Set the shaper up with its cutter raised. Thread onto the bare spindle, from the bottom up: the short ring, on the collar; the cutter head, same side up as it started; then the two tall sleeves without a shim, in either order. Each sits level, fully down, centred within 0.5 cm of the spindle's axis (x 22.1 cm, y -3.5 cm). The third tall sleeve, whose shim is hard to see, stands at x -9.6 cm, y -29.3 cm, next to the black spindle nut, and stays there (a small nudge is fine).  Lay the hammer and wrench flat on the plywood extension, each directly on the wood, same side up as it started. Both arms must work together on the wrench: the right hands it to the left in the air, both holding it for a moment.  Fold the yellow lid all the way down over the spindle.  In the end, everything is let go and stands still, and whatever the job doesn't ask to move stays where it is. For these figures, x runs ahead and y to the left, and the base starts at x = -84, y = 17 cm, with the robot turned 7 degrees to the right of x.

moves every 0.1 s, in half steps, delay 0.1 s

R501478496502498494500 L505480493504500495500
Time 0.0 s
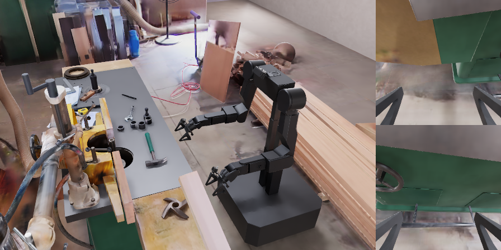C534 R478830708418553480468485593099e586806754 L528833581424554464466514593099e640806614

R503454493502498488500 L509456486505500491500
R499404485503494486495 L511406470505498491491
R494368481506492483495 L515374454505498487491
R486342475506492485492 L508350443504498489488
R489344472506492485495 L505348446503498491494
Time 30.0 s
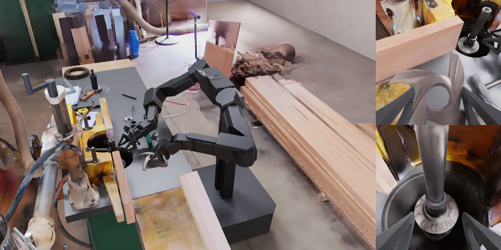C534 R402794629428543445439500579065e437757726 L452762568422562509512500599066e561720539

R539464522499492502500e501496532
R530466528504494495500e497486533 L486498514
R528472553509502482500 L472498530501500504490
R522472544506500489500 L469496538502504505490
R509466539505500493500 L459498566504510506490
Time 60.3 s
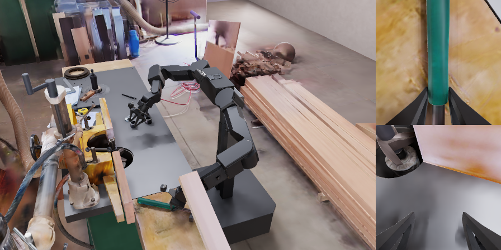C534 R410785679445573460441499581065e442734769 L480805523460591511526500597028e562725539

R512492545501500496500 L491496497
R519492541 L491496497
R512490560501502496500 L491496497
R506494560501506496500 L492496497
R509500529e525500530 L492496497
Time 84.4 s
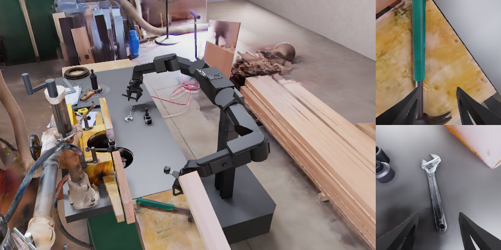C534 R397791757483564425402500522056e467726798 L483786533459591510525501597052e574714541

R497550473
R505538485
R504530495
R502530501
R506534500
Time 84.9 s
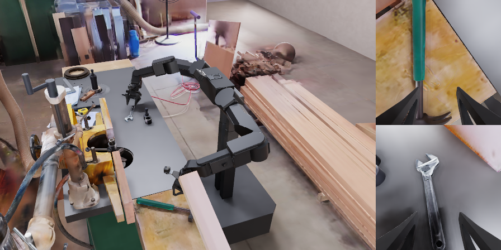C534 R395798752483564425402500522056e465730796 L483786533459591510525501597052e573714541

R505532493
R506528496
R506528500
R508528501
R506530500
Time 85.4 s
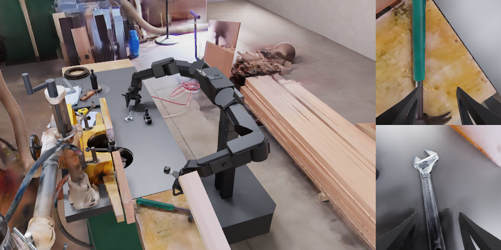C534 R395801751483563424402500522056e463732794 L483786533459591510525501597052e573714541

R507524498
R508520501
R509516503
R509514505
R509514505
R509514505
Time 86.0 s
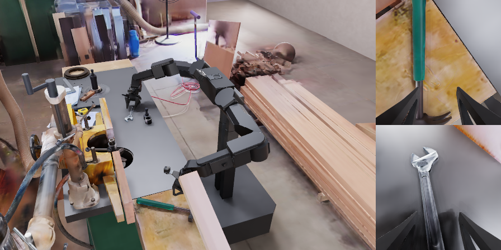C534 R395803750483563424402500522056e463733794 L483786533459591510525501597052e573714541

R508512503
R504506501
hold
hold
hold
R500502500500500500460
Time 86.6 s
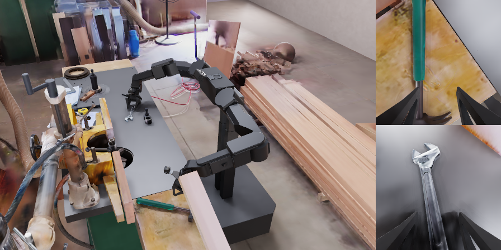C534 R396804750484564425402501522056e463733794 L483786533459591510525501597052e573714541

R500502500500500500460
R500502500500500500460
R500502500502500501477
R503502499500498500482
R503502499500498500482
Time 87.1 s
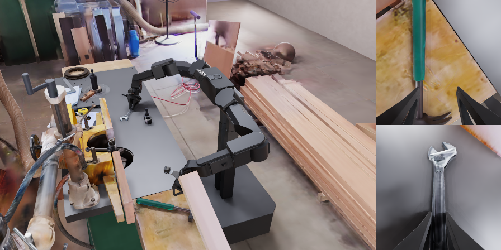C534 R395804750483564425402500522019e463733794 L483786533459591510525501597052e573714541

R504478495500500500482
R503454491
R506430489
R503410486
R497398480495498507490
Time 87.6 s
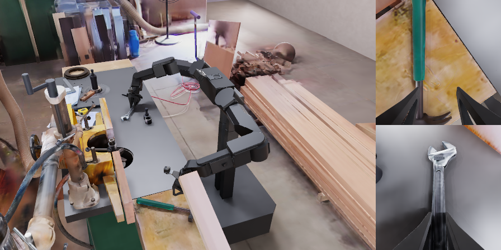C534 R398799750485567428403504523019e465730796 L483786533459591510525501597052e573714541

R492418480495496509490
R503430469495494509490 L497494514501504503500
R515434457496494505490 L492490529503508503500
R522418444494492506490 L490486539505512504500
R510434461493494508490 L492488527503508503500
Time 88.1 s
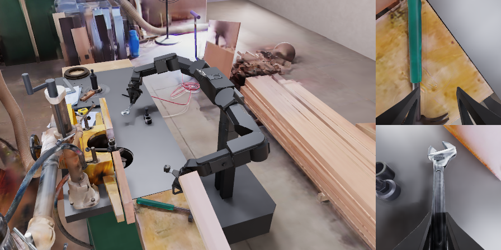C534 R400785742487567427402504520019e468725799 L483785537459590513529499596052e574714541

R519454454495492509490 L486482540504510506500
R527468444496490505490 L480474561506516508500
R540460425492484504490 L475466576507520511500
R525466443494490504490 L479472554505514510500
R525466443494490506490 L479474554506514508500
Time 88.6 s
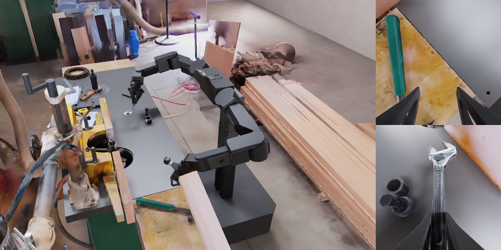C534 R407782731492567426401503513019e469723800 L481782548457588521539497592052e573714541

R528468434494490506490 L477472564507518509500
R539466420492486504490 L469466580509522512500
R530468441492488504490 L473476563507516509500
R527470437492488506490 L476476561506516508500
R527470429494490506490 L476474568507518509500
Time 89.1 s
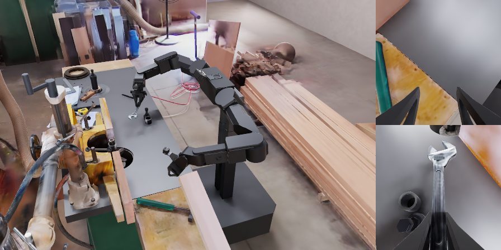C534 R413781721496567426400503508019e469723799 L478778559456585529549495587052e572715540

R539466414492484504490 L470466583509522512500
R531468430490486503490 L475476563506518508500
R527470435492488504490 L478474560505518510500
R529470436494490504490 L476470566507518511500
R539466420492486506490e483524483 L475466582509522512500
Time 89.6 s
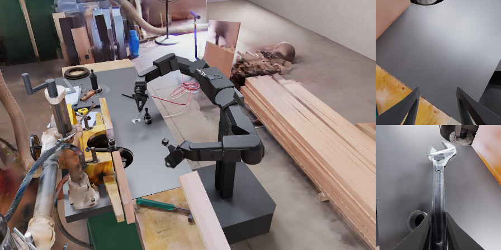C534 R419780707501568427400503501019e465726796 L474773574456581539561494579052e568718539

R533468431490486503490e484522486 L479474565507516509500
R532468433489488502490 L481476559507516509500e473526497
R531476437494490504490 L479472565507518509500e469530497
R541472426493488502490 L479474584510522508500
R536470436491488501490 L487484566507518505500
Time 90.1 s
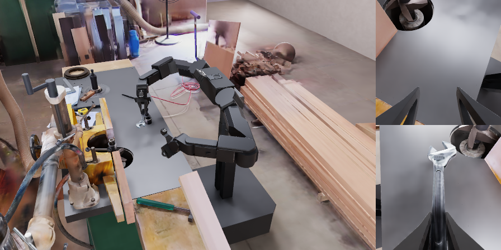C534 R426778694506568427400502494019e461730793 L469767587457576548570495571052e562722539

R535468438490486503490 L485478559506516508500
R531470437494490504490 L480472561507516509500
R538468422492488504490 L477466581509522512500
R537468437490486503490 L484474562507516509500
R534470442490488503490 L485474559506516508500
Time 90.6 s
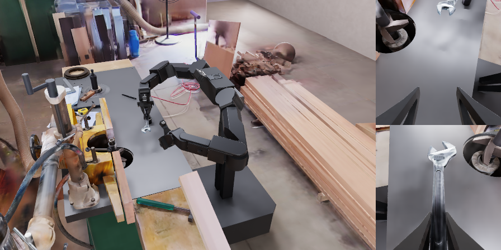C534 R434777680512567427401503486019e455735786 L466764602461571558580494560052e553727539

R530470439494490504490 L482470562507518509500
R540468423492486504490e467530450 L477464581509522512500
R537466437490486503490e476526462 L485474560506516508500
R534466442489490500490 L485480559506516508500
R531474443493492502490 L482484563507516509500
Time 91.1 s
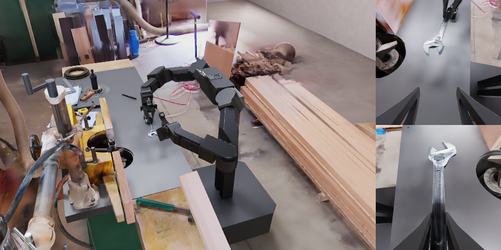C534 R441776666517567428402502478019e447741775 L463760615465566566587496549052e541732540

R540474431493488502490 L477484577509520510500e431540520
R540474442493486502490 L482488557506516508500e447534517
R527472454492490504490 L483498541504510506500
R516472461494494504490 L485514529503506503500
R518474462494494504490 L485516529504506501500
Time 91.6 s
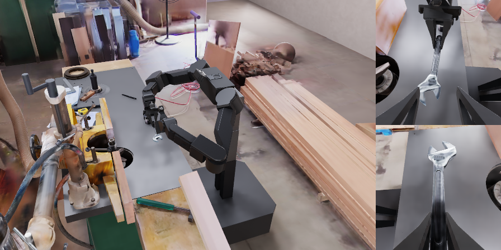C534 R448775655523567429404503473019e443745766 L459757628470561573592500538052e531738543

R520474462492492504490 L487516525504504499500
R516476472492494504490 L487514519502504501500
R510476478494496504490 L490516516
R509476480494496504490 L488516515503502499500
R510474478494496504490 L490516516
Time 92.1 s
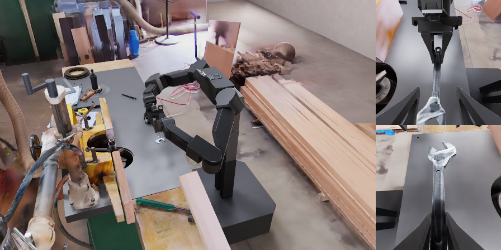C534 R451775649525566429405503469019e441747761 L458758633471559575594501535052e527741545

R510476478494496504490 L490518516501502498500
R510474478492496504490 L492514516501504498500
R506476483494496504490 L492512512
R501478490494498504490 L494510506
R499478491495498502490 L495510502
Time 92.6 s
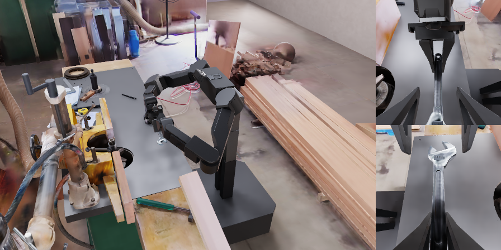C534 R453774647526566430405503468019e440747758 L457760635473559576594501533052e525742546

R500478494495498502490 L495510502
R498478493494500504490 L495510502
R496478492495500502490 L495508502
R502482494 L497506503
R501488496 L499504502
R503492499
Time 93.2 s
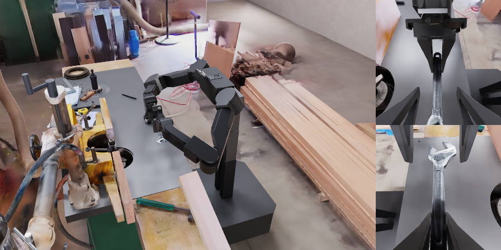C534 R452773646526566429405502467019e439746757 L456761635473559576594500533052e524742546

R501494498
R501494498e504508501
R500496500
hold
R503506503
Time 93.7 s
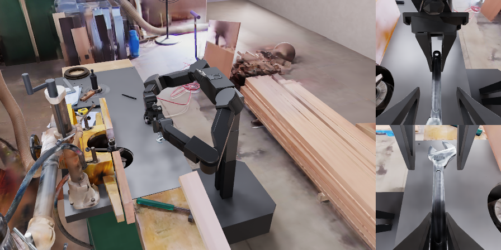C534 R452771645525565428405500467019e439746757 L456761635473559576594500533052e524743546

R501506503
R501506503
R501506503
hold
hold
hold
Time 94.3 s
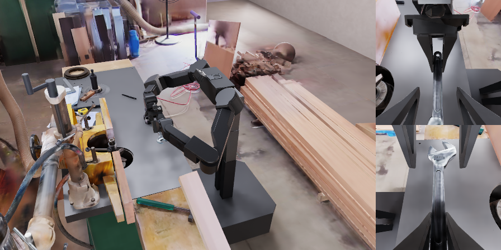C534 R452772646526565428406501467019e439747757 L456761635473559576594500533052e524743547

hold
L497520508502500501495
L495536513502500501495
L498544516
L500524511
L498516506
L498516506
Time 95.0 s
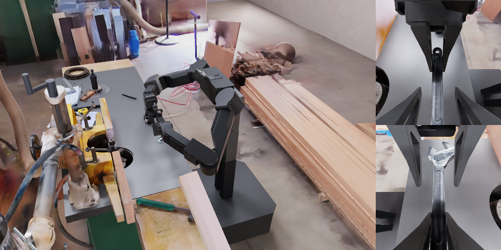C534 R452771646526565428405501467019e439747757 L456768637473558576594501533047e523747548

L499520508
L501518509
L498514506
L500514506
L498516506
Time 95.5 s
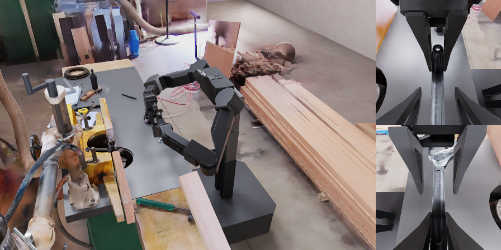C534 R452771646526565428405501467019e439747757 L455772639473558576594501533047e523749549

L500514506
L501506504
L500502500
L500500500
hold
L500500500500500500460
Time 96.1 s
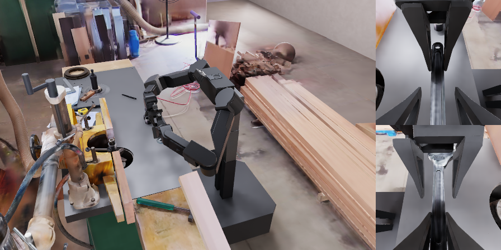C534 R452771646526565428406501467019e440747757 L455774639473558577594500533047e523750550

L500500500500500500460
L501500503500500500468
L498496499499498502482
L500496500499500502482
L500496500500500500482
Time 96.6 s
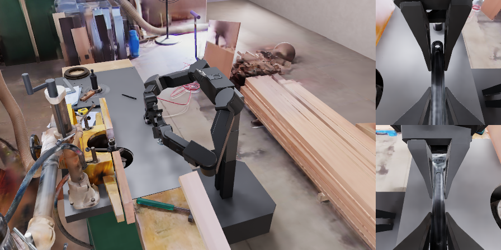C534 R453772646526565429406501467019e440747757 L455774640473559577595500533019e523750550

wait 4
R498500499500500500527
R500500500500500500527
R500502500500500500523
R502504501500500500505
hold
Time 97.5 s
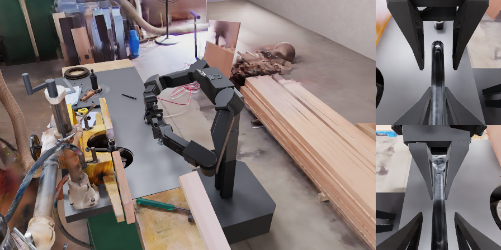C534 R453771646526564428406501467044e440747758 L455774639473559576594500533019e523750549

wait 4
R495482513 L504504478500494500490
R490464528 L507508456500488500490
R477444534500502506500 L513514428497482501490
R467434533498502512500 L518514415496480501490
R472430526499500510500 L519510418496480501490
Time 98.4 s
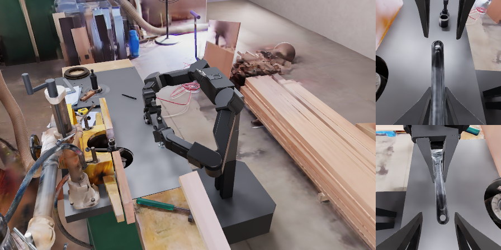C534 R449763651524565428405499468044e440742761 L456776629466558574591499542019e532748546

R463442514500504517500 L518506421497482503490
R453448500500508523500 L518508421497482503490
R451454495501510526500 L518510419497480501490
R450454491499510525500 L517512417496480501490
R449454488499508525500 L517514412494480500490
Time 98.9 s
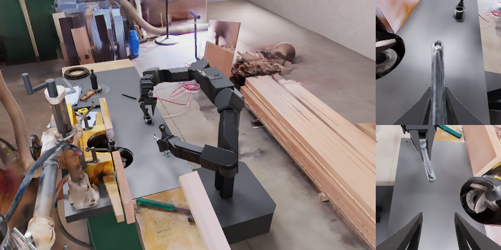C534 R440753652509569428405485473044e439734763 L460778614456557570584499554019e546743542

R446454485499508525500 L513514411494478500490
R443456482500510523500 L512516409496478501490e561476496
R443460482502510524500e486488474 L514516407496478501490e558476498
R443462482502510524500e487490472 L514516407494476498490
R445464476498508523500 L515514405492478499490
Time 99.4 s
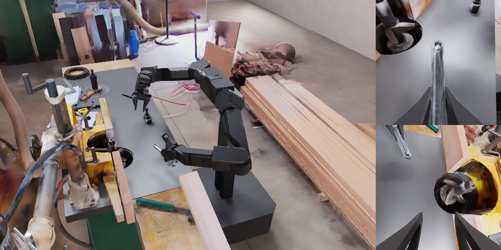C534 R426744650487571430409464480044e436729759 L464781597446557562575499566019e559737540

R440466478500508523500 L513512405494478500490
R440470478501510522500 L515514405494478498490
R439474476500510523500 L517514406494478498490
R442480473502508524500 L517512404494478500490
R442482473503508522500 L517512404494478500490
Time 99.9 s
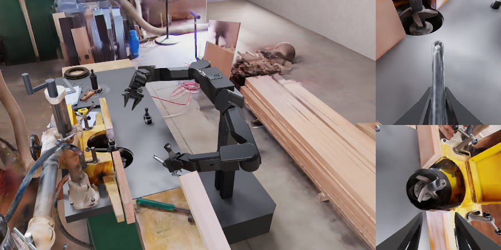C534 R412737645466565433418444487044e433726753 L467784579437557553563499577019e567730540

R442484473503510520500 L517514404494478498490
R441486475503510520500 L517512404492478497490
R441486475503508522500 L517510404494478498490
R440486477503510520500 L520510403494478498490
R440486477505510521500 L521512401494476498490
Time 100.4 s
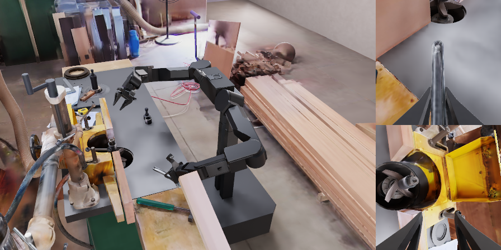C534 R397733639447557437431428492044e431723745 L470787560429557542550499586019e571725540

R442484473505508523500 L522510404494478498490
R442484473503510522500e493496459 L523508406494478498490
R440488477503510520500e493498459 L522508404494478498490
R444488473501508520500 L526510405497478497490
R438486478503510520500 L524510402497476497490
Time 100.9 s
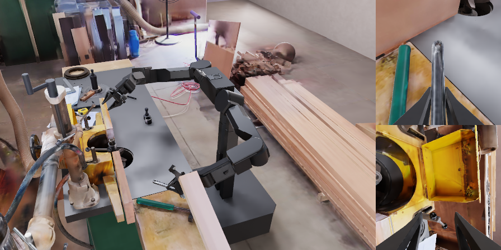C534 R382728633431545443449414495044e429721736 L473790542423557530536500593019e573723541

R438484478503512520500 L528512404495478496490
R440482477503512522500 L528510404497478497490
R443488475505510523500 L528512404497476497490
R440490477505510521500 L528514404495476496490
R438488478505510521500 L527514412497478497490
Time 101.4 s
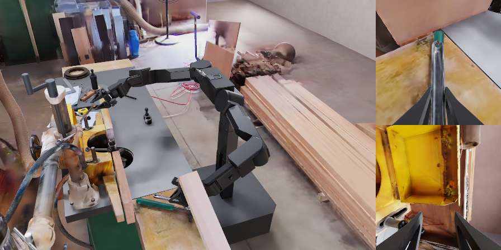C534 R366723627418528450470405497044e428717726 L477792520420558514518500598019e573724541

R438484478505512523500 L529514415499486497490e497526501
R437488480505512523500 L527516418e487538500
R438490478505512523500 L522514410497492501490
R459498490505508510500 L521506412496492501490
R481502500 L515492416496492505490
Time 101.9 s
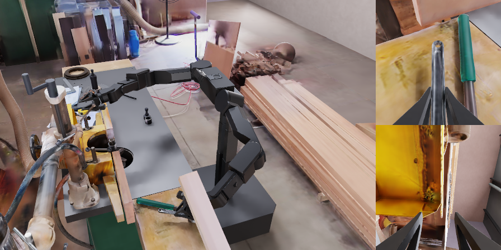C534 R354720622411513456488401497044e428715716 L484797506421560513515499599019e570729540

R494496504 L515494423497492503490
R494496504 L515500429497492501490
R497498503 L508496448499492504490
R497500503 L504510465499490502490
L506526483
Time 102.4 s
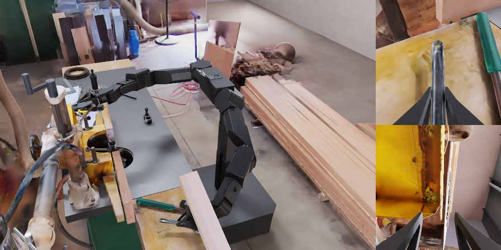C534 R353719622411513457488401496044e429714714 L486797493419558510513500599019e562734540

L503530492
L498522495
L500514494
L503512491
L503514492
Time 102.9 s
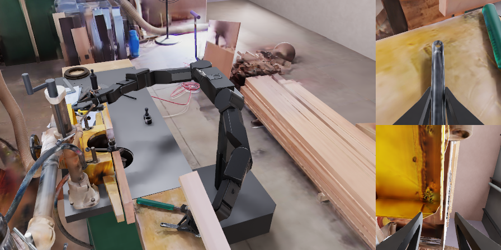C534 R353719622410513457488401496044e429714714 L487803492419558509512500599019e559736540

L499516496
L501514498
L501518503
L501522503
L501522503
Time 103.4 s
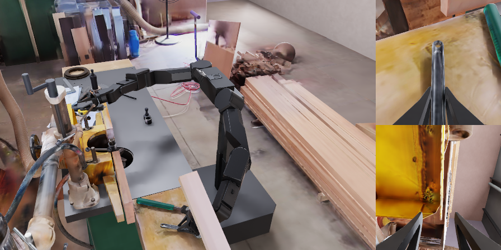C534 R353719622410513457488401496044e429714714 L487803491418557509511501599019e558737540

L501522504
L502524507
L500522506
L500520506
L500522506
L502522507
L502524507
R481500493 L502522507
R460500486 L500520506
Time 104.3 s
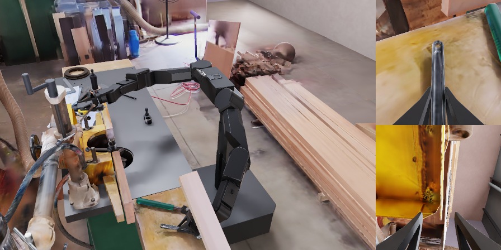C534 R352720622411513456487401496044e429713711 L487803491418557508511501599019e557737540

R448500484 L499506508501502496527
R454500475 L499492508501502496527
R450502480 L499486508500502500523
R445504487 L503486503498502499505
R465504498502508501481 L515468495
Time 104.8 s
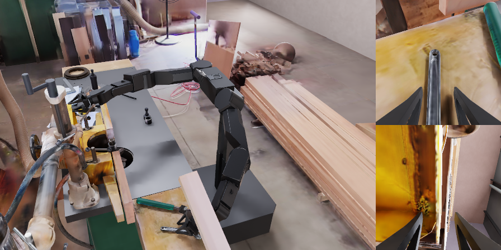C534 R340719617412513455487401496044e431710701 L485804493420559510512499599044e559736540

R485504505502508501481 L523446489
R497504501499500502477 L541434498
R500504500499500502489 L551432512
R499506502502500501494 L546452521497506497500
R500506500 L543462534497508497500
